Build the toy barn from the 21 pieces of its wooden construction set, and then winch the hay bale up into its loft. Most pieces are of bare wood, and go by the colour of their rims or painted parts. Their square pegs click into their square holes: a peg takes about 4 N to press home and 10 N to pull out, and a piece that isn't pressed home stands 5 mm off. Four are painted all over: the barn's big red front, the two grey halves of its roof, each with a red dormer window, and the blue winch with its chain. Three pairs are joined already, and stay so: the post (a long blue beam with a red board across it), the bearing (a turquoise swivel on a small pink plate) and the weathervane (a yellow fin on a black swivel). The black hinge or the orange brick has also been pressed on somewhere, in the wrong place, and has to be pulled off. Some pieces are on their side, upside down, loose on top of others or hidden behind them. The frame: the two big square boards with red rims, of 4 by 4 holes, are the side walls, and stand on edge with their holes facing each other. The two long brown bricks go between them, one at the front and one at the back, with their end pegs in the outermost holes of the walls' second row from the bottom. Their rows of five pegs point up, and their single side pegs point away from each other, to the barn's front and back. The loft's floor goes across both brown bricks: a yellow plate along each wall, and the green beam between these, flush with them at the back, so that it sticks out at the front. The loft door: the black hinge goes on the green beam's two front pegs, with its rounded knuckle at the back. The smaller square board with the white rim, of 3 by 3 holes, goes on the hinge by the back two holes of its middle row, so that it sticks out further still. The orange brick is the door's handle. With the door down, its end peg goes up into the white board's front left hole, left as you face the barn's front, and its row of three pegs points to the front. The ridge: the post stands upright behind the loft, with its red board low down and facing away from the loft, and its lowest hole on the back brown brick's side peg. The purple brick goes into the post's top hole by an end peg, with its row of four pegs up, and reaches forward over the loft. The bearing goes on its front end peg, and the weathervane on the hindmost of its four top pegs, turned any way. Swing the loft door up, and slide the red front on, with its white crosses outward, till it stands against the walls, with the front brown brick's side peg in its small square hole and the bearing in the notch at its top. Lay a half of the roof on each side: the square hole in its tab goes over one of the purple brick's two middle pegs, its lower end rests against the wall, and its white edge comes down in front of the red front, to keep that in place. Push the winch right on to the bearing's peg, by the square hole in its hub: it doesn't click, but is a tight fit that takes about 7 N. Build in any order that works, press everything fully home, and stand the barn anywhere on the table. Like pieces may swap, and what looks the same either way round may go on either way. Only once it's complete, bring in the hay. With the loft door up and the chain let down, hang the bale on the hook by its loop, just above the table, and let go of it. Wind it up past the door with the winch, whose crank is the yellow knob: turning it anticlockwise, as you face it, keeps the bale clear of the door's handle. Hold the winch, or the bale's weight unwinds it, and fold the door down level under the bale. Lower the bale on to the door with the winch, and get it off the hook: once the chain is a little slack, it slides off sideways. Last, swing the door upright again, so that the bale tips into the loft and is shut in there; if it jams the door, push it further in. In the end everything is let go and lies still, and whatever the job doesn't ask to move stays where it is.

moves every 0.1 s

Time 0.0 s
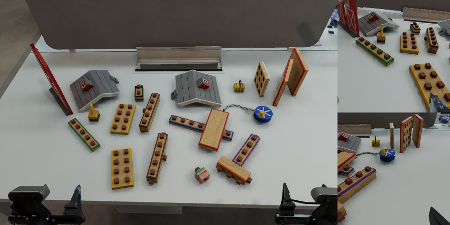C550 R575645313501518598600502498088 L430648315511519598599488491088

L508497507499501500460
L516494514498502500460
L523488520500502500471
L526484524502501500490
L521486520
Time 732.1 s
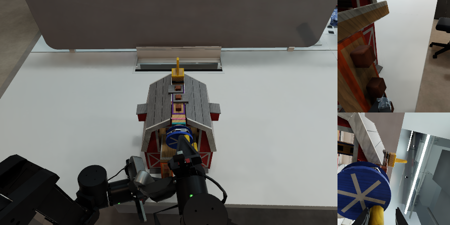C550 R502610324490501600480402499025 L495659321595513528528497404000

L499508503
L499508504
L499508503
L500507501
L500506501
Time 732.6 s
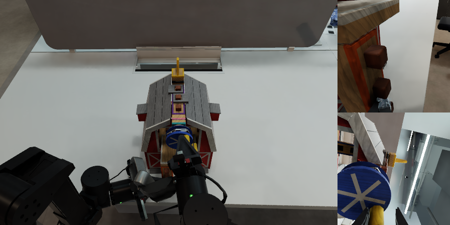C550 R502610324490501600480402499025 L495663323595512528529498404000

L500503500
L500503500
L499505500
L499503501
L499501500
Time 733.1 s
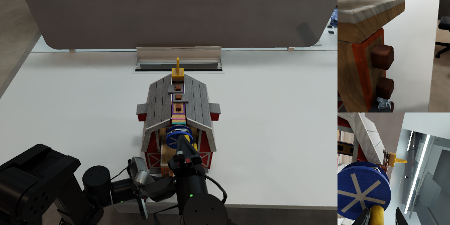C550 R502610324490501600480402499025 L495665325595512528528498404000

hold
hold
hold
hold
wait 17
R502501500499500508500 L496499497
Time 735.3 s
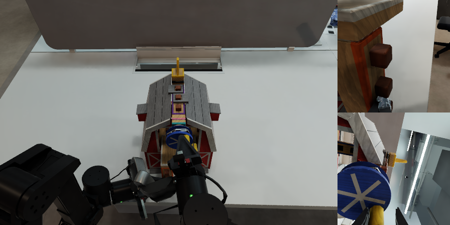C550 R502610324490501600481402500025 L494665324595512527528498404000

R504502500498500516500 L491498493
R505503500498499521500 L488497492
R505505500497499522500 L489495492
R505506500497500521500 L489495492
R505508500497500520500 L489495492
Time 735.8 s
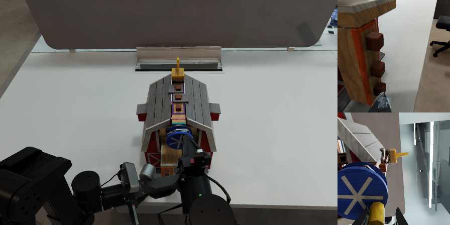C550 R504610324490501599513401502025 L489665320595512527528498404000

R505509500497500520500 L493496495
R504509500497500520500 L498497498
R503509500497500520500 L500498500
R503510500497500519500
R503511500496499520500
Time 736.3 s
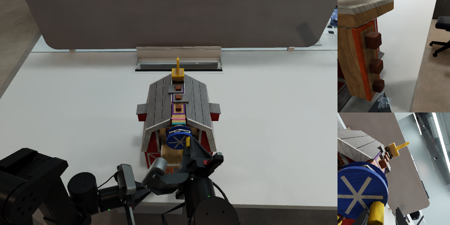C550 R506611324490500599544410505025 L488664319596512527528498404000

R502512501496499520500
R501512501496499520500
R500512500496499519500
R499513500496499518500
R499514500497499518500
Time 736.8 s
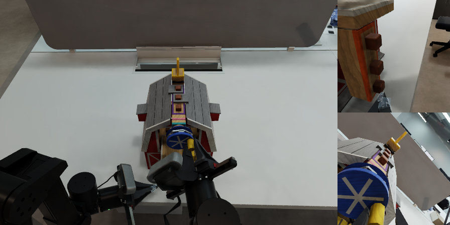C550 R507613324489500599571430508025 L488664319596512527528499404000

R498514500497499518500
R498513500496499518500
R497513500496499519500
R495515500496499520500
R494515500496499519500
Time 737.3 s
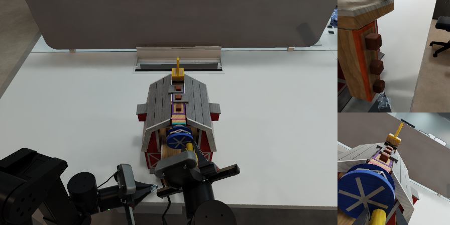C550 R506616324488500599590458510025 L488664319596512527528499404000

R495514500496500519500
R494513499496500518500
R492511499496499518500
R492510500497499518500
R492510500497499518500
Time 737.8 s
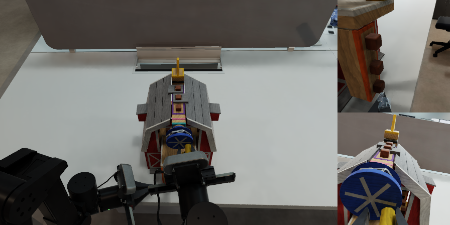C550 R504619324489499599599489511025 L488664319596512527528499404000

R494508499497498511500
R496507499498498503500
R498508498
R500507497499498497500
R501508491498498497500
